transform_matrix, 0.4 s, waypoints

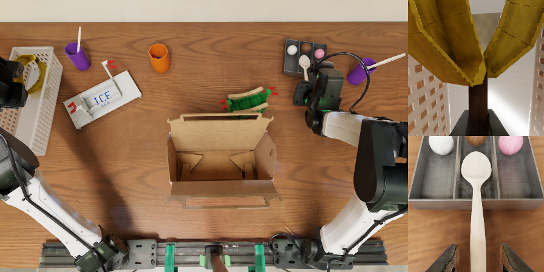R 485 -298 43, 76 -13 -64, -16 -99 1, 33. L 416 561 77, 25 9 -96, -2 -100 -10, 12. Camera 61 33 788, 33 -1 -94, 0 -100 1
right matrix: 0.633 -0.157 0.758 0.485 -0.090 -0.987 -0.130 -0.298 0.769 0.014 -0.639 0.043; gripper: 0.033
left matrix: 0.968 -0.022 0.251 0.416 -0.046 -0.995 0.087 0.561 0.248 -0.096 -0.964 0.077; gripper: 0.012

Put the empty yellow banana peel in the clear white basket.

right gripper: 0.034
left matrix: 0.978 -0.026 0.209 0.409 -0.039 -0.998 0.057 0.557 0.207 -0.064 -0.976 0.054; gripper: 0.000
